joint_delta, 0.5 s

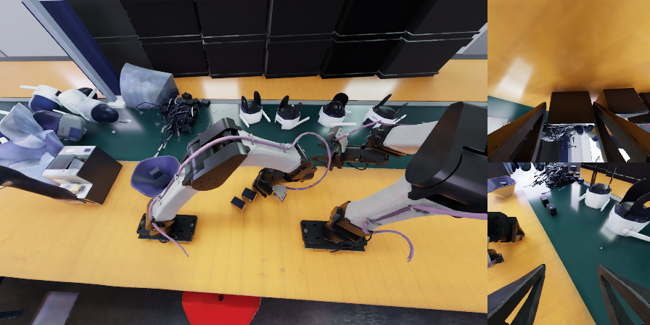R joints -28 88 42 -39 -59 -84, 279 -267 115, 45 73 -51, 85 -52 0, 72. L joints -70 134 99 -75 -21 47, 179 -39 27, 24 42 -88, -86 51 1, 64. Camera -93 -5 594, 54 5 -84, 5 -100 -3

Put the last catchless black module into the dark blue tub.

R500500500500500500501 L498509500500496494479
